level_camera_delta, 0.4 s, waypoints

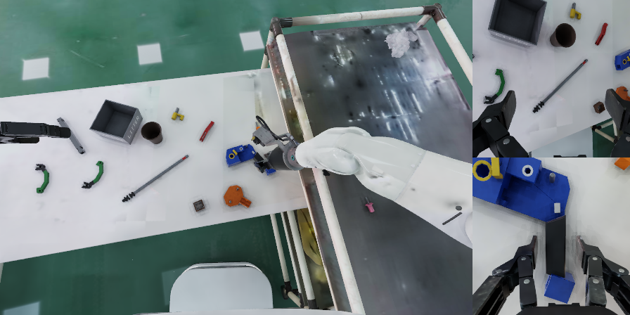R 134 787 255, -22 94 26, 76 0 65, 44. L -387 504 213, 36 87 33, 93 -38 0, 97. Camera 809, 5 95 32, 100 -5 0

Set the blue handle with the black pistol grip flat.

R497503500500500500456 L500500500
